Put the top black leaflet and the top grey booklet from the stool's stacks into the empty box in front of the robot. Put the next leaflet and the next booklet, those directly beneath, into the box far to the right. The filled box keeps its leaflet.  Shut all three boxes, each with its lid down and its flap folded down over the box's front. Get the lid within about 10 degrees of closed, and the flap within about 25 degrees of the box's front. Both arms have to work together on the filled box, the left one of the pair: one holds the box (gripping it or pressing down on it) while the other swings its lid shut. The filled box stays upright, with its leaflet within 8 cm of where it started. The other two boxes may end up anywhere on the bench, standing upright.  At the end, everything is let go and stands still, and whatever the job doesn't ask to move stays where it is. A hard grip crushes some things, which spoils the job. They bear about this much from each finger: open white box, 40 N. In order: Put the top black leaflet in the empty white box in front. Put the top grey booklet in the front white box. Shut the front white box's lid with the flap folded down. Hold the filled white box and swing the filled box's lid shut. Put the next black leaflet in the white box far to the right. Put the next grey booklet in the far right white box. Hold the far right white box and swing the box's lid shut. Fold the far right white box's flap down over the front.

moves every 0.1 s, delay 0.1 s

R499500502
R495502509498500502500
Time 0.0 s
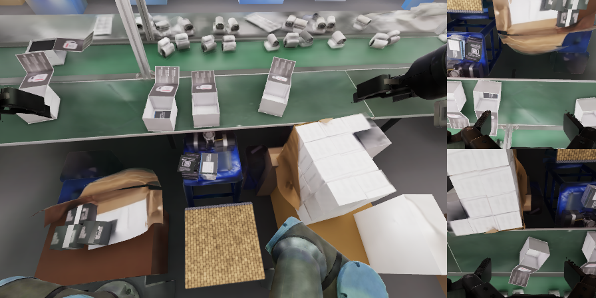C558 R590579337499587549400503492088 L405581318494588548401500486087

R488504519496500505500
R480507530493500507500
R470512540492500508500
R459518548489500508500
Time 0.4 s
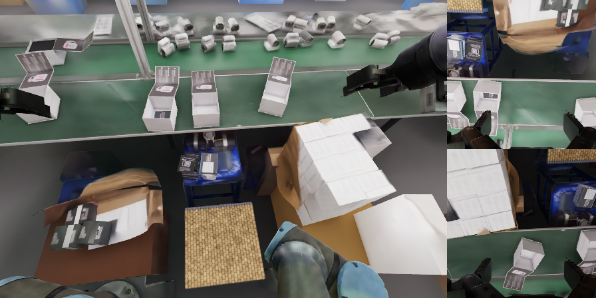C558 R586581342494589545400497492088 L405581318494588548401500486087

R445526555488500508500
R430534558486500506500
R413544557485501504500
R398553551484501502500
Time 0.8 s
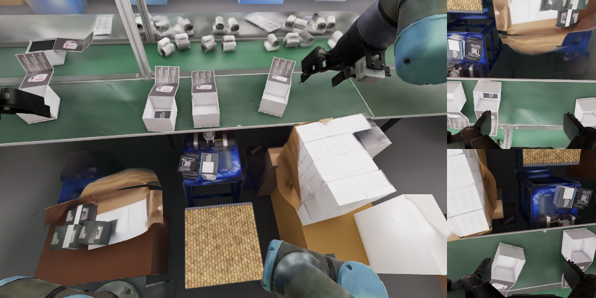C558 R563592363485595529401486494088 L405581318494588548401500486087

R385562541485501499500
R375569529487501497500
R371573514488501495500
R373575499490501494500
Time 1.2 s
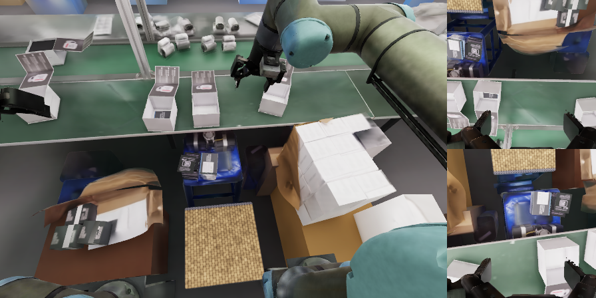C558 R520614375487599511401488498088 L405581318494588548401500486087

R381573486492500493500
R394568478494500493500
R413558474496500494500
R435546476498500495500
